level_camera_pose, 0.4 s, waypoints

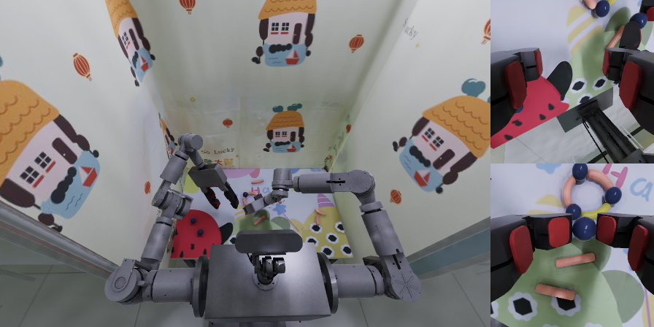R 48 1084 580, -19 91 37, 89 0 46, 4. L -110 1039 571, 37 90 -23, 87 -42 -25, 106. Camera 1162, 0 76 65, 100 0 0
R512771395481591537589500546004 L472760393537590477587458475106

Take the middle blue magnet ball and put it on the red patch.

R512772395481591536589500546000 L488746412564577492575436485106
